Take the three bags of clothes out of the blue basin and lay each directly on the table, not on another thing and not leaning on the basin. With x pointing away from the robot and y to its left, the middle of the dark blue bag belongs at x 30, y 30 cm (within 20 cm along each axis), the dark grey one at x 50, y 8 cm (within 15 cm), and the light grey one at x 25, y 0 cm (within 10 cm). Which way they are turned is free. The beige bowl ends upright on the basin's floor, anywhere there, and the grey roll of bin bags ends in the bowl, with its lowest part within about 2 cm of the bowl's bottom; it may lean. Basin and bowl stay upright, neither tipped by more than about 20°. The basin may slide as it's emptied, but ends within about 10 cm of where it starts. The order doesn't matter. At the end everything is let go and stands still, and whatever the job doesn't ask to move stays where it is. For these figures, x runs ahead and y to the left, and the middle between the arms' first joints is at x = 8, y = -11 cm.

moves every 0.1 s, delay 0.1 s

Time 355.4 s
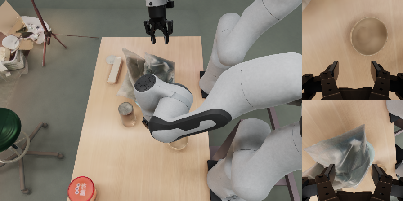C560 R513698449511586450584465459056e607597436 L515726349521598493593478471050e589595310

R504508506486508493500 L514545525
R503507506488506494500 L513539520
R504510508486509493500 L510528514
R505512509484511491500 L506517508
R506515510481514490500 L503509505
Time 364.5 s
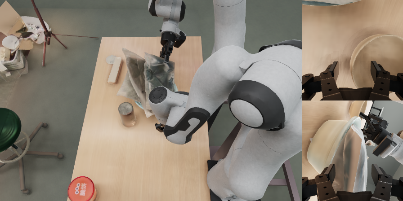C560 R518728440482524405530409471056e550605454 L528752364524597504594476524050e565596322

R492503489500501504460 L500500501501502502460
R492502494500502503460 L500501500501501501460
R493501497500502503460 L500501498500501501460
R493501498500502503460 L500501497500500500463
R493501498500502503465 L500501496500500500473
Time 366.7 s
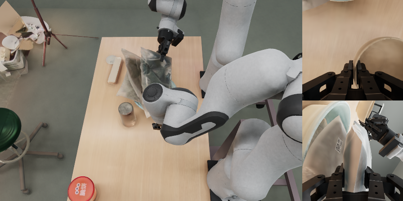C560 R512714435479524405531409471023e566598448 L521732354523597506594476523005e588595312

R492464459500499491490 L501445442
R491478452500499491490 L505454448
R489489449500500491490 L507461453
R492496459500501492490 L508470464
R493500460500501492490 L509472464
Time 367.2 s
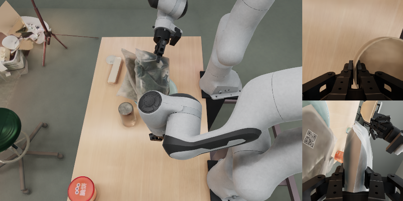C560 R508705421481525405524407471022e582594443 L520717338522597507595477523005e608599306

R493502460499501491490 L510472463
R492503456499501490490 L510470458
R494503463499501492490 L509474464
R496505461500501492490 L510473463
R496505459500501491490 L511472462
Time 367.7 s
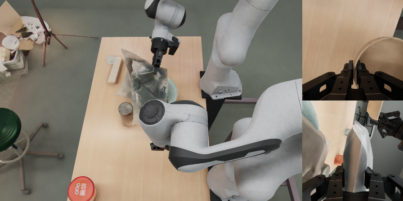C560 R505707406481526405516406471022e584594440 L521710326522597506595477522005e618603305

R497506455499501490490 L511470458
R498504461499500492490 L510473465e524515506
R500505460499500492490 L509471464e521514507
R500506459499501491490 L510470462
R500508455499501490490 L510467457
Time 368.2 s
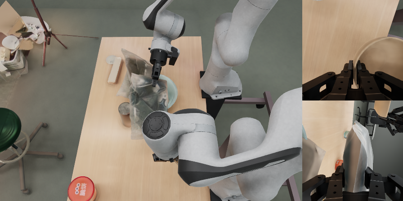C560 R504709392482527406507405471022e583594438 L523703314521598506595478522005e625608307

R501507462499500492490 L509471464
R503508460500500492490 L508469464
R503509459499500491490 L508467463
R504511454499501490490 L508464460
R504510460499500491490 L508468465
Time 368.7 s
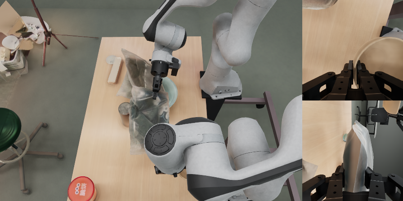C560 R506712377482529406498404471022e582594435 L524696302520598506595479522005e628610310

R505512459499499491490 L507475476
R505513457499499491490 L507483485498499498495
R506514453499500491490 L508488491498500497495
R504512459499499492490 L508491493498500497495
R505513457499499492490 L508491493498500497495
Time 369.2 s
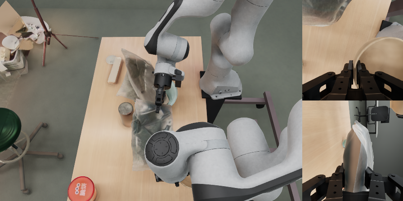C560 R509715363483529406490405472022e579594431 L524691296520598507595479522005e628610311

R504513455499499492490 L507491493498500497495
R505514450499500492490 L506491494
R503512456499499493490 L503493496
R505514454499499493490 L501496499
R506515453499499493490
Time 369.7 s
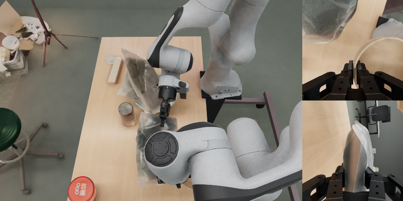C560 R514719350484530406483405472022e575595426 L525689294522597505595477522005e628610310

R508517449499499493490 L500501502
R506515455499499494490 L500501502
R508516453499498496490
R508518452
R511520448
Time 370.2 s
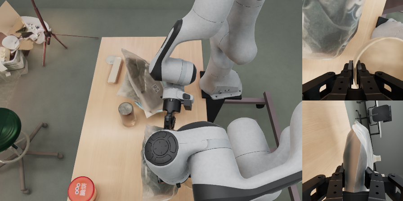C560 R519723338485531406476407473022e570596420 L525688295522597505595477522005e628610310

R509518455
R510521454
R511523453
R512524451
R511522455
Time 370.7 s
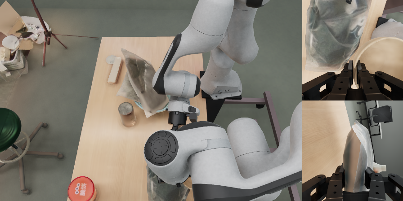C560 R525729325486531406476407473022e564599413 L525688295522597505595477522005e628610310

R509523459
R506523464
R504522468
R503520471
R503517473
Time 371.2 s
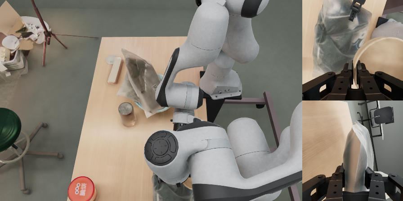C560 R529735316486532406476407472022e558603406 L525688295522597505595477522005e628610310

R502514475
R501512476
R501510477
R501509478
R502509478
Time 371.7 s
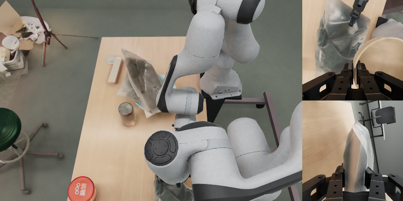C560 R531739312486533406475407471022e555606402 L525688295523597505595477522005e628610310

R501508480
R500506481
R498504483497500501490
R498503484497500501490
R498502485497500501490
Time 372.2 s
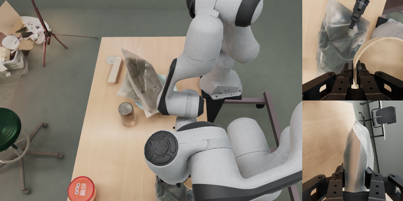C560 R532741311486533407475408471022e553607400 L526688295523597505595477522005e628610310

R498502485497499501490
R499502487497499501490
R499502490
R499502495
hold
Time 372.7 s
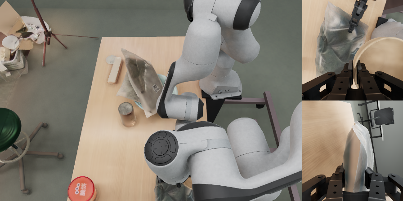C560 R532741307487531406476407473022e552609398 L526688295523597505595477522005e629610310

hold
R499498502
R499497503
R499497503
R499497503
R499497503
R499497502
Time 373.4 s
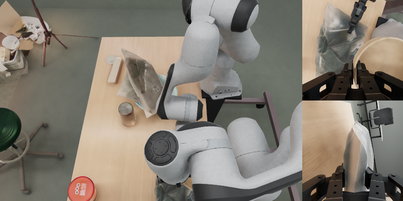C560 R531742307486530406476407473022e551610398 L526688295523597505595477522005e629610310

R500497502
R501497502
R501497502
R501497502
R502498502
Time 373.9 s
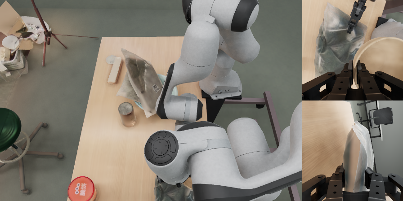C560 R531741307486530406477406473022e551609398 L526688295523597505595477522005e629610310

R502499502
R502500501
hold
hold
hold
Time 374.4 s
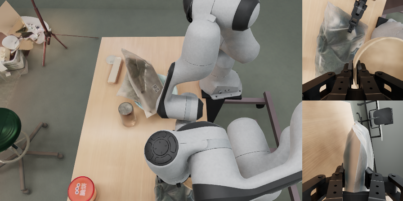C560 R531741307486530406477406473022e551609398 L525688295523597505595477522005e629610310

hold
R501507499500501499490
R502514500500502498490
R502519500500503498490
R502524499500504498490
R501525498503502504529
R500524497507499511529
R499522495509496514529
R497520494510495516521
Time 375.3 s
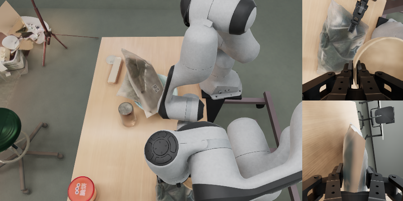C560 R533745309485532406482406471038e550611396 L525688295522597505595477522005e629610310

R498518505509497511512
R499516517507499507500
R502513532506500503500e495498509
R505510544505500502500e496494515
R506505550504500501500
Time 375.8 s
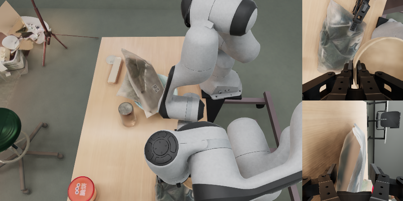C560 R533748312484536408491407465050e550611396 L525688295522597505595477522005e629610310

R499483549
R491464546
R476452546
R465448550
R463456550502500501506
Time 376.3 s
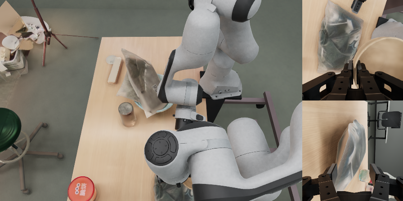C560 R531741328485536408493407465050e555604406 L525688295522597505595477522005e629610310

R466465549503501501506
R472473545503501500500
R482484534504500499500
R483487534504499501500
R482487536504499502500
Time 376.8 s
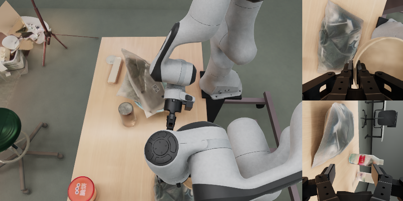C560 R519728342484534407495406466056e568596420 L525688295522597505595477522005e629610310

R478485541503499503500
R480489535503500502500
R481487536502499503500
R483485537502498503500
R481483541501498504500
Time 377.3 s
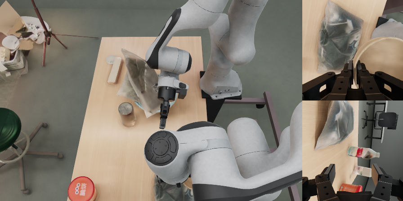C560 R513722354486535407500406465056e574595427 L525688295522597505595477522005e629610310

R483486534500499503500
R484485536500499504500
R485486538500498504500
R484484543500497505500
R485488536501499504500
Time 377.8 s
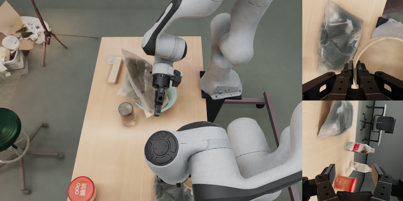C560 R508715368488533406508406466056e579594432 L525688295522597505595477522005e629610310

R483487538501499504500
R483487539501498505500
R481485544501497506500
R481488538501498505500
R480489540501498505500
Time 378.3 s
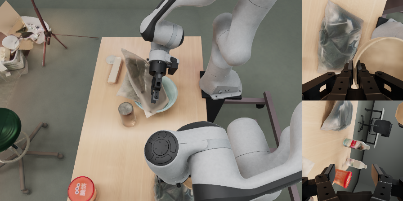C560 R505710379489531406514407467056e583594435 L525688295522597505595477522005e629610310

R481489542501497505500
R481489547501496506500
R482492540501498505500
R481494543501498506500
R482496545501497507500
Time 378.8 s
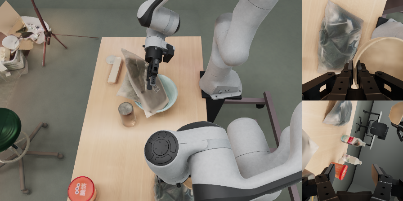C560 R502704393490529405521407470056e584594437 L525688295522597505595477522005e629610310

R482496550501496508500
R483500543502497506500
R482502546502496506500
R483503548502496506500
R482503553501495507500
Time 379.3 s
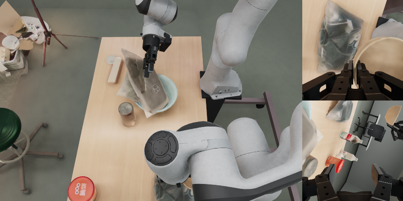C560 R499699406492527404530409471056e582594439 L525688295522597505595477522005e629610310

R483505546501496505500
R483507548502496505500
R484508550502496505500
R484507555502495506500
R485508547502496505500
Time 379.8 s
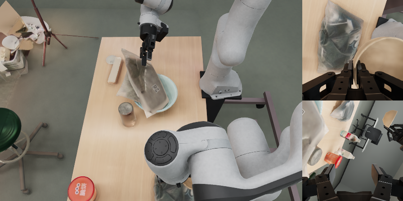C560 R497696420494526404537411474056e576595442 L525688295522597505595477522005e629610310

R485511550502496505500
R486513551502496505500
R486514556502495505500
R487515549502496504500
R486519550502496504500
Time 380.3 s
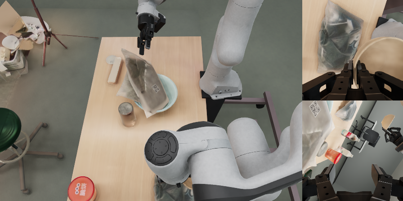C560 R495694434495525403544414476056e567597445 L525688295522597505595477522005e629610310

R486523551502496504500
R486526555501495504500
R488525547501496503500
R488536541502496502500
R488547534502497501500
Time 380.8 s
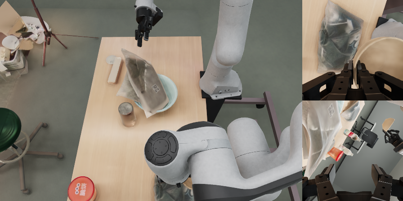C560 R493697449496524403549416477056e556601450 L525688295522597505595477522005e629610310

R489553529502497501500
R490545523502497500500
R491542513
R490536505
R490532500
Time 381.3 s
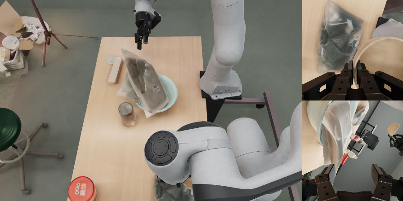C560 R492709454498525403549416478056e545607454 L525688295522597505595477522005e629610310

R489530499
R488529499
R488528500503501502500
R488528501503501502500
R488528501504501502500
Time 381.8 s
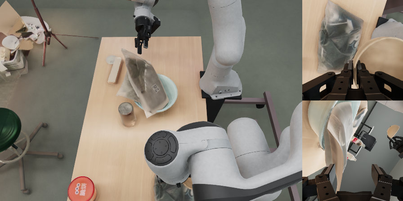C560 R492713451500523403549415480056e542610455 L525688295522597505595477522005e629610310

R489528501504501502500
R489529501504501502500
R489526501504501502500
R490524503504501502500e491508505
R490522504504502502500e493507505
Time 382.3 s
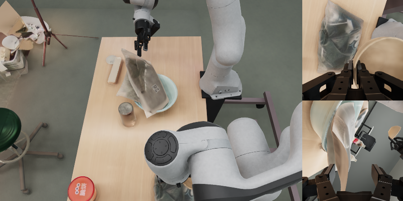C560 R492716450500522403549415481056e540611455 L525688295522597505595477522005e629610310

R490520505504502502500
R491519506504502502500
R491518507504502501500
R493515506503502501500
R494511504
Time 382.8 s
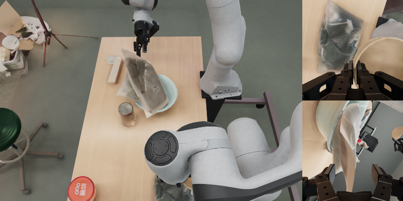C560 R490719450499525403550416478056e539612455 L525688295522597505595477522005e629610310

R496506503
R497502502
R498499501
R498498501
R499498500
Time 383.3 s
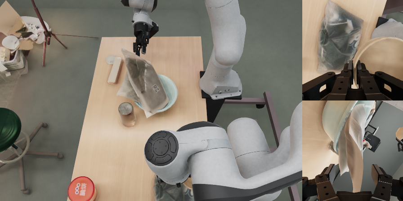C560 R489722451498526403550417477056e538613456 L525688295522597505595477522005e629610310

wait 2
R501499499
R501499499
R501499499
R501499499
R501499499
R501499499
R501499499
R501499499
R501499499
R501499499
R501499499
R502502485
R503506470
R503509457
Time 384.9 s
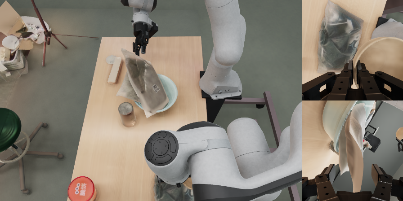C560 R489722450499526403550416477056e538613455 L525688295522597505595477522005e629610310

R502511449
R502510454
R502507461503501502500
R502503474503502502500
R502501484503502503500
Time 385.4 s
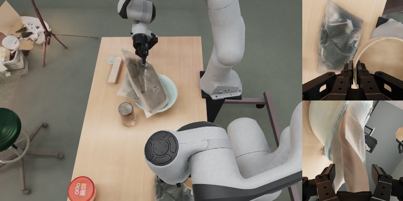C560 R490726433502523403548414480056e537612451 L525688295522597505595477522005e629610310

R501500492503503503460
R500499497503503503460
R500499499503502503460
R500500499503502503460
R500499499503502503465
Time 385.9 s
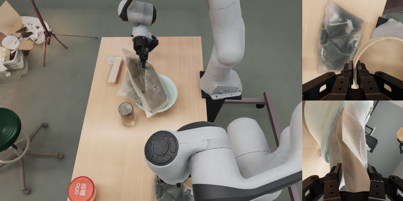C560 R490726431501523403548415480031e538611450 L525688295522597505595477522005e629610310

R500499499502502503473
R500497498502501503477
R500496498501501502478
R500497498501500501478
R499499499500500501478
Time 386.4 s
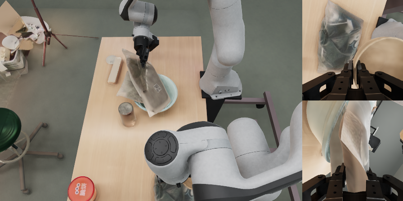C560 R490726431499526403549416477022e539610449 L525688295522597505595477522005e629610310

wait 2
R500502500
R500502500
R500490500
R500478501
R495463493
R492449484
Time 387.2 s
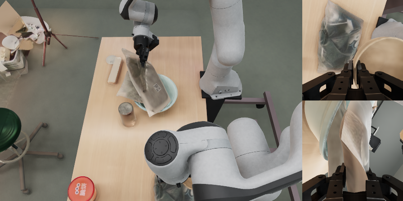C560 R489724431498526403551417476021e542608448 L525688295522597505595477522005e629610310

R487451473500499498490
R483458463500499497490
R481469458500499496490
R485482467500500496490
R484490468502499494490
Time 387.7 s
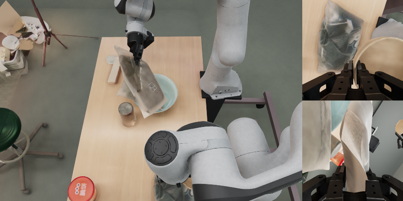C560 R482710418500526403551417478021e550603443 L525688295522597505595477522005e629610310

R482494468503499493490
R478493465504498492490
R480493471503498493490
R477493470504497492490
R474494469504497491490
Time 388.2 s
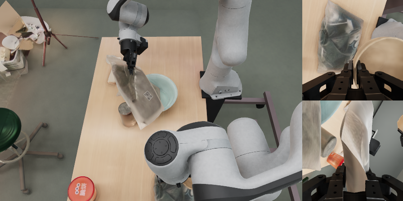C560 R477709407504529404547415477021e550602439 L525688295522597505595477522005e629610310

R471496466505497490490
R474498472504497492490
R473502470504496491490
R472506468504496490490
R469509465505496489490
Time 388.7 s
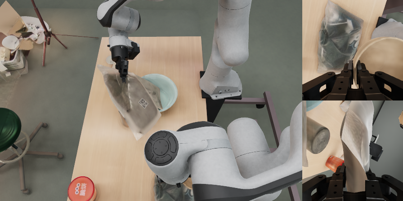C560 R470707393511533406540412474021e547603435 L525688295522597505595477522005e629610310

R472509471504496490490
R472511468504496490490
R472513467505496490490
R470515463505495489490
R474513469504496491490
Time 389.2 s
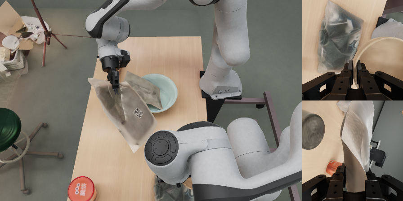C560 R464709381519536409533410471021e541606431 L525688295522597505595477522005e629610310

R474516468504496491490
R475519467505496491490
R474521464505496490490
R477518470504496491490
R478521468504496492490
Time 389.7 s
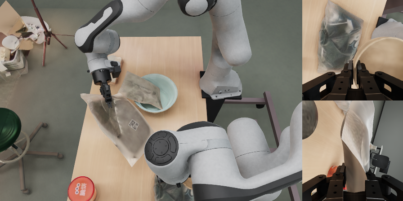C560 R459714368527538411526409469021e534612426 L525688295522597505595477522005e629610310

R479525467504496492490
R479528465505496492490
R481524471504497493490
R482527470503497494490
R483530470503498495490
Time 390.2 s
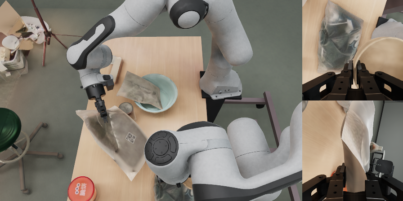C560 R456721355533539414521408466020e526620420 L525688295522597505595477522005e629610310

R484532468502499496490
R485529472502499496490e478530492
R487528476501500497490e480528494
R488525482
R488522487
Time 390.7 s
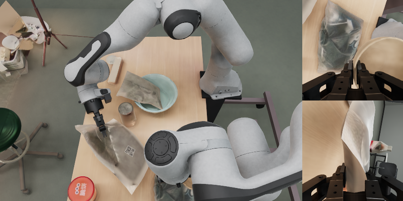C560 R454731345536540416519409464020e521627416 L525688295522597505595477522005e629610310

R488519490
R488516491
R488513492
R489511492
R489511492
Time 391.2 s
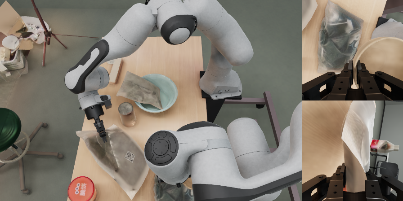C560 R454738341536540416518408464020e518632415 L525688295522597505595477522005e629610310

R490511492
R491511492
R491509493
R491507495
R490505497
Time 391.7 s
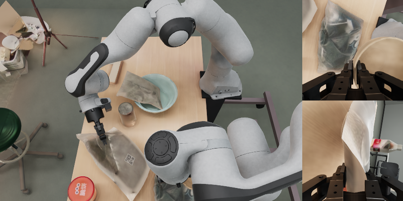C560 R454740340536540416518408464020e517634414 L525688295522597505595477522005e629610310

R490503498
R490502498
R492502498
R494502499
R497501500
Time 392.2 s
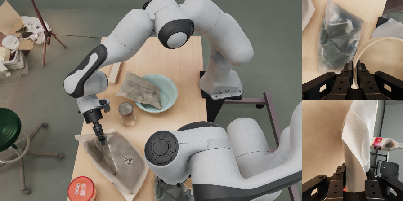C560 R452741339536540416518408464020e516635414 L525688295522597505595477522005e629610310

hold
R501498501
R502497501
R502497501
R502497501
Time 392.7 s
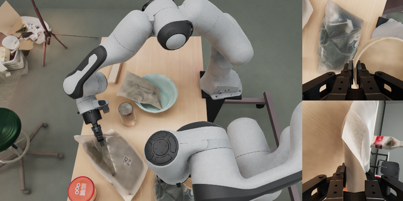C560 R451742339536540416518408464020e515637414 L525688295522597505595477522005e629610310

R502497501
R502497501
R502497501
R502498500
R502498500
R502499500
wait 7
R501507502
R500514503
R500520503
R500525503500499501490
